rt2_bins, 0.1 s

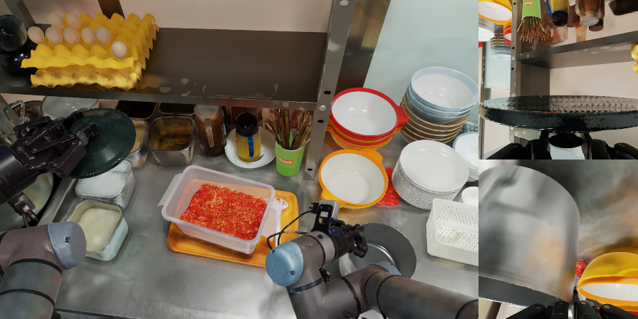R 377 -244 143, 51 -67 -53, 72 67 -15, 7. L 381 313 537, 79 -61 -6, 61 79 0, 38. Camera -16 7 957, 60 6 -80, 4 -100 -5

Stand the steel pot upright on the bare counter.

0 128 128 128 128 128 128 255 128 128 128 128 128 128 254
